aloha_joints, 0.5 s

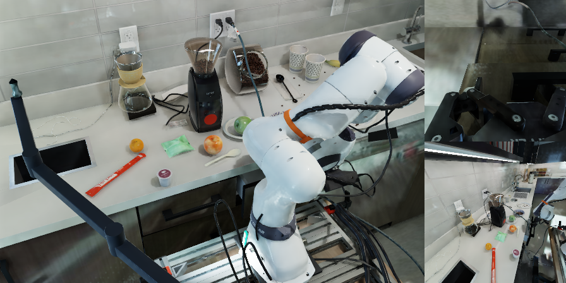R joints -89 50 25 -143 14 196 -84, 251 -357 -138, 29 -2 -96, 4 100 -1, 88. Camera -576 432 966, 71 -31 -64, -41 -91 0
[-1.545, 0.868, 0.437, -2.492, 0.238, 3.422, -1.469, 1.00]

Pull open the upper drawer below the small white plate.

[-1.439, 0.615, 0.356, -2.602, 0.311, 3.264, -1.446, 1.00]
